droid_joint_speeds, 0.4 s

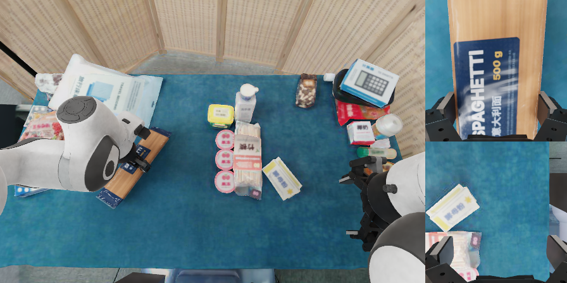R joints 0 -41 1 -153 0 112 45, 329 -254 314, -1 -1 -100, -100 0 1, 85. L joints 10 11 -8 -146 3 156 -19, 446 256 61, -3 -1 -100, -45 -89 3, 68. Camera 273 1 741, 36 2 -93, 7 -100 1

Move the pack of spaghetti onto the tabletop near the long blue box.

[0.00, 0.00, 0.00, 0.00, 0.00, 0.00, 0.00, 0.00, 0.19, -0.38, 0.16, -0.54, -0.15, 0.17, 0.92, 0.66]
